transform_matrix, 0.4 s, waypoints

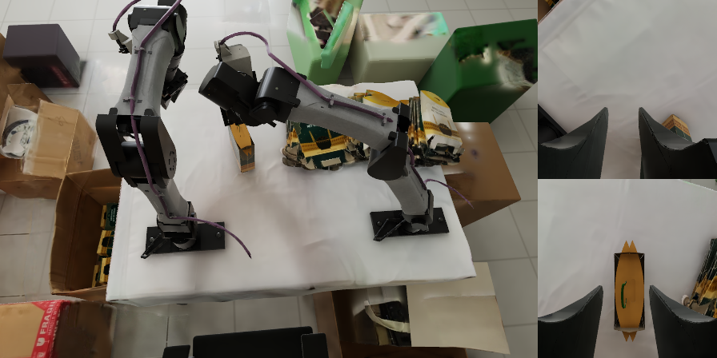R 252 151 232, 74 22 -64, 28 -96 -1, 44. L 303 325 210, 17 41 -90, 78 -61 -13, 28. Camera -225 132 872, 41 -6 -91, -8 -100 3
right matrix: 0.615 0.276 0.739 0.252 0.165 -0.961 0.221 0.151 0.771 -0.014 -0.636 0.232; gripper: 0.044
left matrix: 0.598 0.783 0.171 0.303 0.680 -0.609 0.408 0.325 0.424 -0.128 -0.897 0.210; gripper: 0.028

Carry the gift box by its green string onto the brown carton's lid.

right matrix: 0.625 0.279 0.729 0.245 0.192 -0.960 0.203 0.156 0.757 0.013 -0.653 0.189; gripper: 0.027
left matrix: 0.599 0.782 0.172 0.303 0.679 -0.610 0.408 0.325 0.424 -0.128 -0.896 0.210
